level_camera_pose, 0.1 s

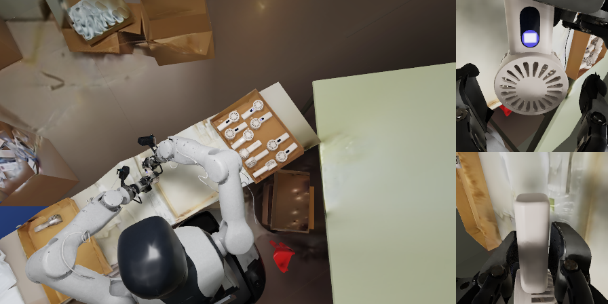R -417 1312 208, -69 70 -20, 62 71 33, 29. L -375 1300 140, 50 72 49, 56 -70 45, 90. Camera 1490, -1 98 21, 100 1 0
R396828302431570480562571533029 L406825285550572549556430545090

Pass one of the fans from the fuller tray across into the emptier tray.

R396828302431570480562571533000 L407827286550571549556430545050
